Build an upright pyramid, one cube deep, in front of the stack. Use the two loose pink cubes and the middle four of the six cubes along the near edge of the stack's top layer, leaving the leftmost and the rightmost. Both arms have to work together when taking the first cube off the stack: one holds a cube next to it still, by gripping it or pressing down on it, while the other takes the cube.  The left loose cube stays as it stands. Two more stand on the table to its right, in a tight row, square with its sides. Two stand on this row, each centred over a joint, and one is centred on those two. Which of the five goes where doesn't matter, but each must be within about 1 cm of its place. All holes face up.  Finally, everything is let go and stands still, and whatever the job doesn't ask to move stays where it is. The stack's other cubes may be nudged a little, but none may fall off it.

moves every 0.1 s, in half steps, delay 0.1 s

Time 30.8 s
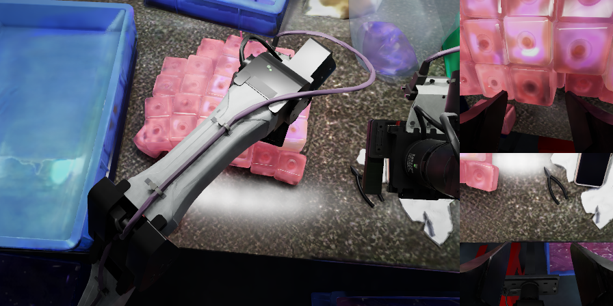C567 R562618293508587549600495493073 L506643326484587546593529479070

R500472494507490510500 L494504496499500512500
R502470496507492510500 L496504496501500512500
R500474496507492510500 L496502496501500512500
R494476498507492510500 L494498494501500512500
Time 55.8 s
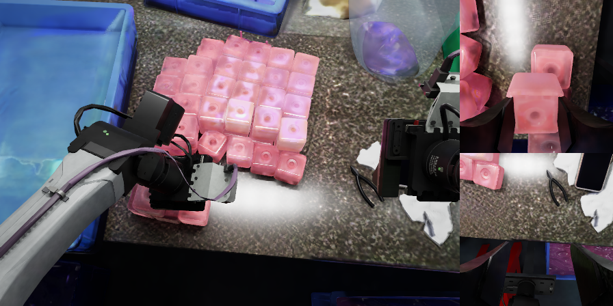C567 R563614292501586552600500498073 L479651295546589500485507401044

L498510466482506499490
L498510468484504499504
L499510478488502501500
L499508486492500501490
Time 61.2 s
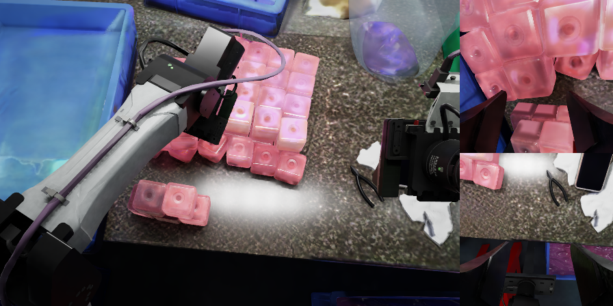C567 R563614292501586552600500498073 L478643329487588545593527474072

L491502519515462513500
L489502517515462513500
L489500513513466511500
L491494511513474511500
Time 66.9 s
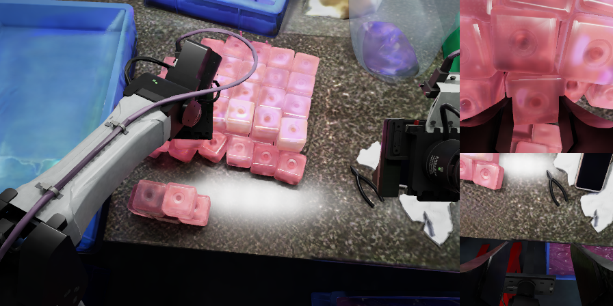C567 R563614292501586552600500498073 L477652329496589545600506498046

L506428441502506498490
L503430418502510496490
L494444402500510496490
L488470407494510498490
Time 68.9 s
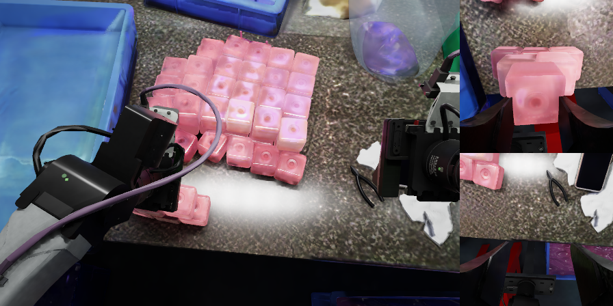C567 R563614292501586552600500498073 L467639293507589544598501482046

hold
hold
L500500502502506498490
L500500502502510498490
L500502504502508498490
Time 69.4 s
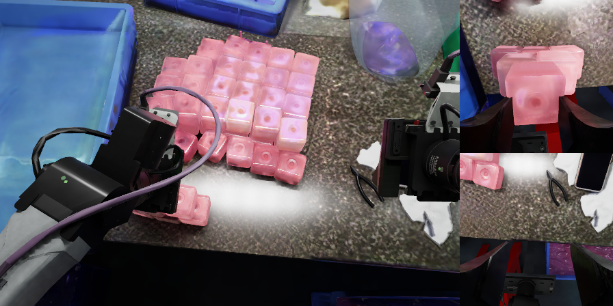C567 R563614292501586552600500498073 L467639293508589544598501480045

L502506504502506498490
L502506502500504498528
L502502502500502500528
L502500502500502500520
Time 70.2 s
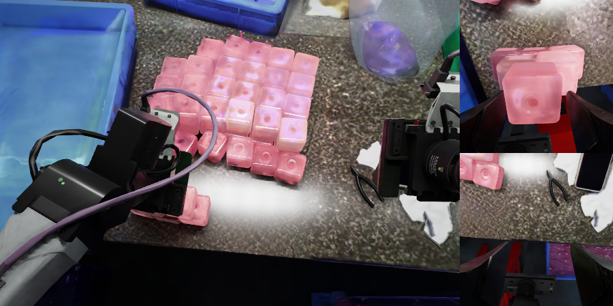C567 R563614292501586552600500498073 L467639294510589545597501477072

L502476500
L502454502
L499420488506500498500
L494400474510500497500
L487402451510500499500
L480402437512498499500
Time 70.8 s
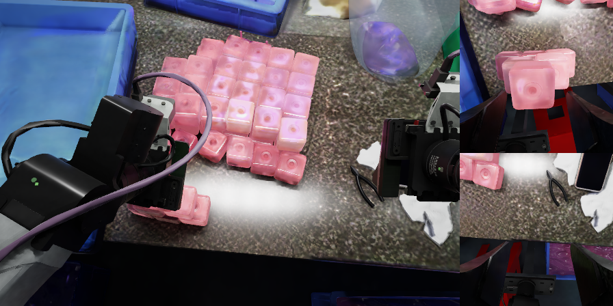C567 R563614292501586552600500498073 L467626293513585551597499477072

L483434449508498501500
L482468467502494504500
L483494483497492508500
L487500491495492508500
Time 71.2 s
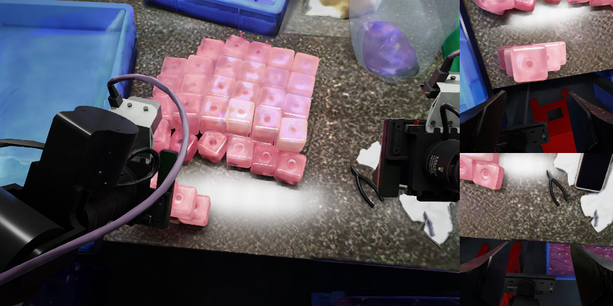C567 R563614292501586552600500498073 L467618288517582554597498474072

L492498495496492506500
L492496497498492506500
L494496500498494504500
L496498500
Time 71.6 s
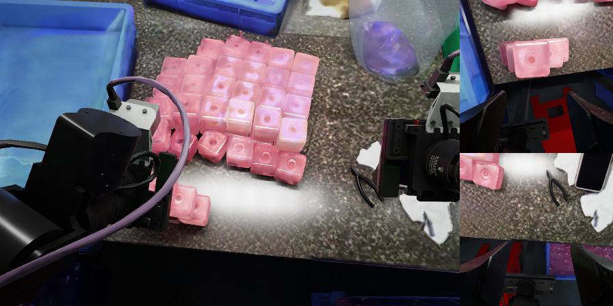C567 R563614292501586552600500498073 L466618287514583554597499476072

hold
hold
hold
hold
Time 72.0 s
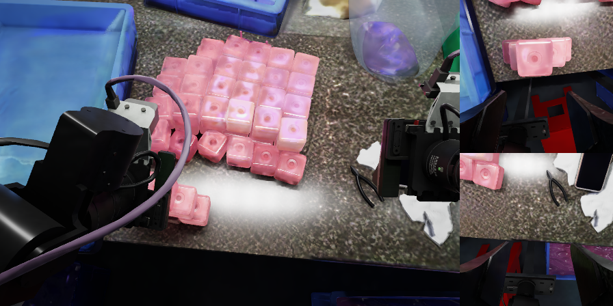C567 R563614292501586552600500498073 L465618287512584553598500478072

hold
hold
hold
hold
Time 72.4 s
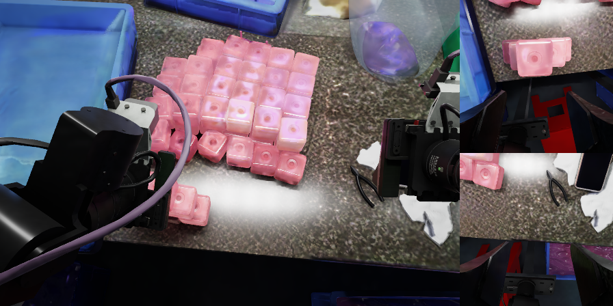C567 R563614292501586552600500498073 L465618287512584553598500478072

hold
hold
hold
hold
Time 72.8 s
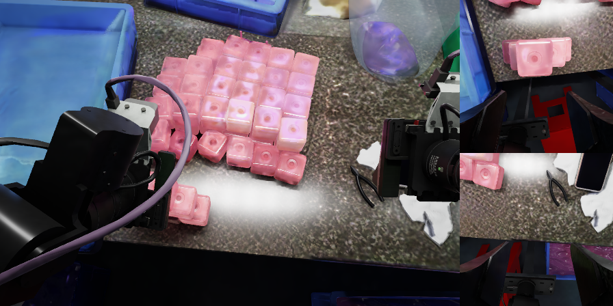C567 R563614292501586552600500498073 L465618287512584553598500478072

hold
hold
hold
hold
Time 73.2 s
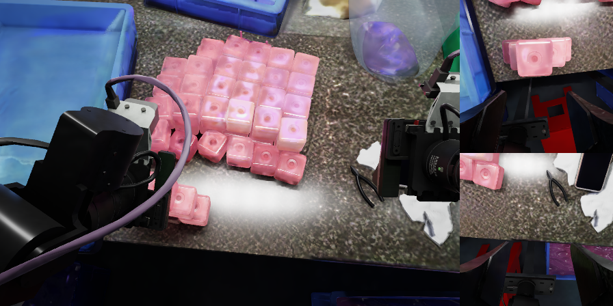C567 R563614292501586552600500498073 L465618287512584553598500478072

done
